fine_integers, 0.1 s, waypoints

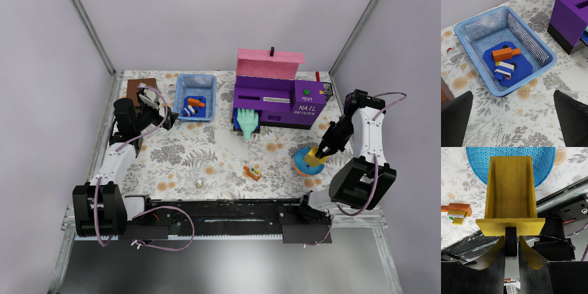R 186 -344 180, 1 9 -100, -63 -77 -8, 12. L 360 224 211, 81 -55 -21, -56 -83 0, 92. Camera -193 41 940, 47 -2 -88, -1 -100 2
18631,-34381,17978,-28732,10179,321,1188,36039,22370,21097,20948,-6354,16978,9211

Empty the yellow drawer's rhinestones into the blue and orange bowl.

17759,-33636,18752,-28208,10056,1567,0,36051,22354,21067,21027,-6342,16970,9226
